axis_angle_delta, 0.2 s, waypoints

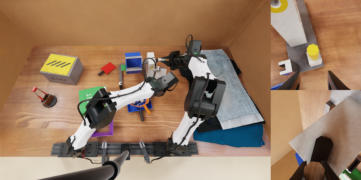R 483 -217 177, 50 70 -51, -66 -7 -75, 18. L 366 -180 114, 69 -10 -72, -17 -99 -3, 33. Camera -48 -50 805, 46 0 -89, 0 -100 0

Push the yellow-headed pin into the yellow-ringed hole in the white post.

right position: 0.9 0.2 1.4; rotation: -0.01 -0.97 0.25 2.5; gripper: 1.4
left position: 0.0 0.0 0.0; gripper: 3.4
